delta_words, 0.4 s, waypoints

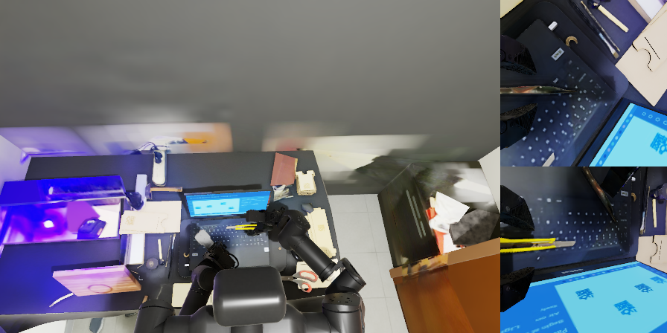R -17 1381 362, -58 81 10, 4 -10 99, 53. L -175 1380 246, -30 91 29, 70 0 71, 42. Camera 1467, 0 90 43, 100 0 0

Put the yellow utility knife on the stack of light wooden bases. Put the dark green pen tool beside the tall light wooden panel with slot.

R right 2 down 40 near 3 tipaway 0 close 1 L right 1 down 43 away 1 cw 2 close 1
